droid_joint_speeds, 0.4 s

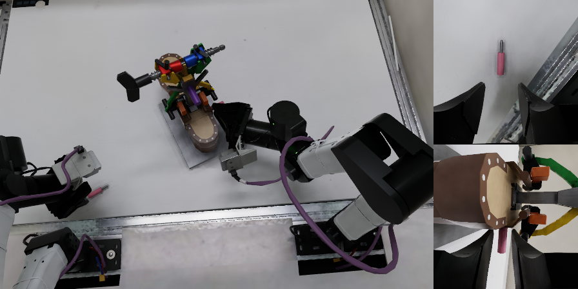R joints 30 97 21 62 -37 -88, 303 -43 96, 37 91 -20, 24 11 96, 23. L joints 14 50 32 -63 29 70, 140 284 65, 27 -44 -86, -86 -52 0, 44. Camera -30 -28 804, 33 -1 -94, -7 -100 -1

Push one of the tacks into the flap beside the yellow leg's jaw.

[-0.06, -0.11, -0.09, -0.03, -0.05, -0.02, 0.70, 0.00, 0.00, 0.00, 0.00, 0.00, 0.00, 0.48]
